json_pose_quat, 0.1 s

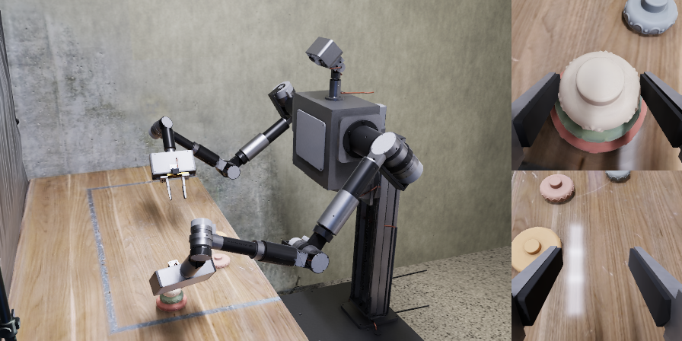R 632 -47 155, 4 71 -71, 100 -5 0, 42. L 737 357 53, 13 -70 -70, -98 -18 0, 51. Base. Head 0 46. Camera 938 1592 849, -32 -88 -34, -94 34 0
{"right": {"position": [0.632, -0.047, 0.155], "rotation": [0.264, -0.669, -0.637, -0.278], "gripper": 0.042}, "left": {"position": [0.737, 0.357, 0.053], "rotation": [0.245, 0.710, -0.590, 0.296], "gripper": 0.051}, "base": [0.000, 0.000, 0.000], "head": [0.000, 0.800]}

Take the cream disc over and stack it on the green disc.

{"right": {"rotation": [0.263, -0.668, -0.637, -0.279]}, "left": {"position": [0.738, 0.357, 0.052], "rotation": [0.245, 0.710, -0.590, 0.297], "gripper": 0.014}, "base": [0.000, 0.000, 0.001], "head": [0.000, 0.798]}
